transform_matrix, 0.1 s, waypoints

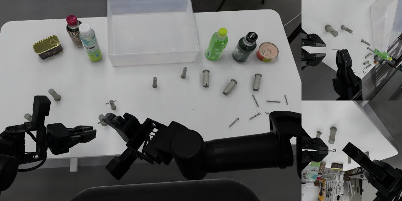R 375 142 122, 48 73 -49, 35 35 87, 3. L 332 198 114, 32 -77 -56, -61 -61 50, 16. Camera 143 11 846, 38 0 -93, 1 -100 0
right matrix: -0.807 0.347 0.477 0.375 0.584 0.352 0.731 0.142 0.086 0.869 -0.487 0.122; gripper: 0.003
left matrix: 0.725 -0.611 0.317 0.332 -0.182 -0.614 -0.768 0.198 0.664 0.499 -0.557 0.114; gripper: 0.016

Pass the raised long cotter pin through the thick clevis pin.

right matrix: -0.807 0.350 0.476 0.375 0.585 0.354 0.730 0.142 0.087 0.867 -0.490 0.122; gripper: 0.000
left matrix: 0.718 -0.617 0.321 0.352 -0.184 -0.614 -0.768 0.179 0.671 0.492 -0.554 0.114
